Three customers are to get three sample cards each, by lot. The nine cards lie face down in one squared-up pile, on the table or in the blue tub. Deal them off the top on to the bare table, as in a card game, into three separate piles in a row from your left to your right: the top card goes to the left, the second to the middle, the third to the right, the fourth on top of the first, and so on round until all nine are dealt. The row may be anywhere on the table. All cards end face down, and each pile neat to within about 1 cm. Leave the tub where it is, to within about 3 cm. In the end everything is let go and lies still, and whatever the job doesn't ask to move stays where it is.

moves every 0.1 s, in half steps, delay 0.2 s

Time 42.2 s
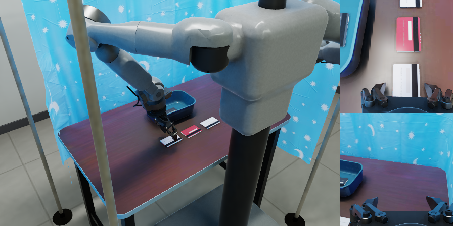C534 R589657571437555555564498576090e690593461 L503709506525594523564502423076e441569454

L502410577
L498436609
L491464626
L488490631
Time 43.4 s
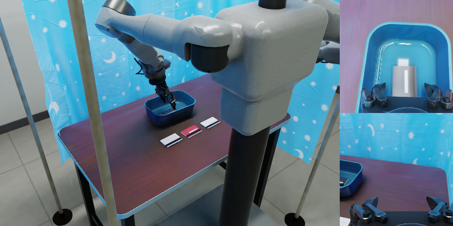C534 R589657571437555555564498576090e690593461 L502705557526594523563502423076e455572485

L498520502e499524496
L501508504e497516495
L502504500
hold
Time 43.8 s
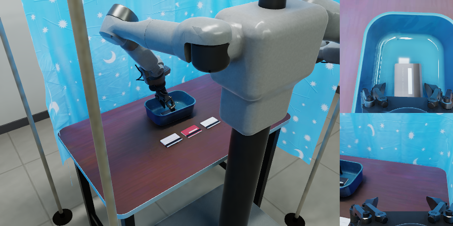C534 R589657571437555555564498576090e690593461 L501712558525594523563502423076e457578487

hold
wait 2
L502500500500500500470
L500500500500500500470
L500500500500500500479
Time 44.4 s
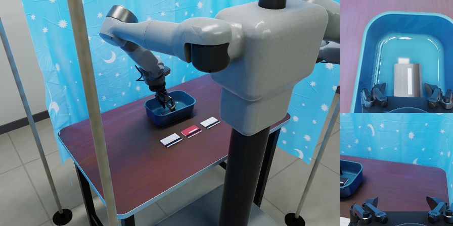C534 R589657571437555555564498576090e690593461 L501712558525594523564502423072e456579486

L500500500500500500494
L500500500500500500494
L500500500500500500494
L502486500500500500504
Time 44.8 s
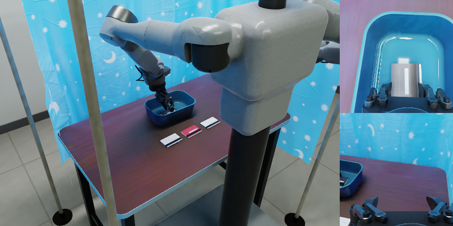C534 R589657571437555555564498576090e690593461 L501712558525594523564502423053e456579486

L502472500
L509438494
L513414485
L536406458
L557412431
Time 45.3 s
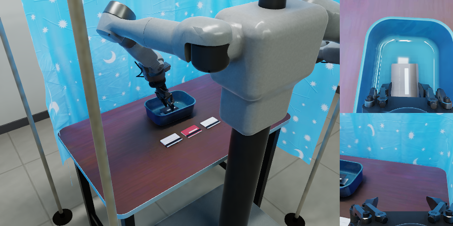C534 R589657571437555555564498576090e690593461 L502702557525594522564501423053e453573482

L580444404
L588472394
L587516388
L584542395
